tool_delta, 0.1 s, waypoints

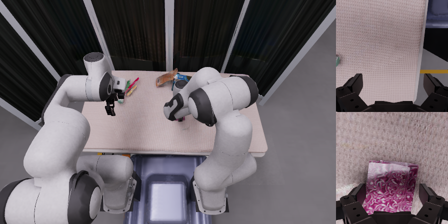R 62 1081 589, 0 100 0, 12 0 -99, 75. L -279 813 490, -2 100 -5, 1 -5 -100, 85. Camera 1101, -1 87 49, 100 1 0

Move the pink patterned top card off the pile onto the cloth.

R499491492500501517499
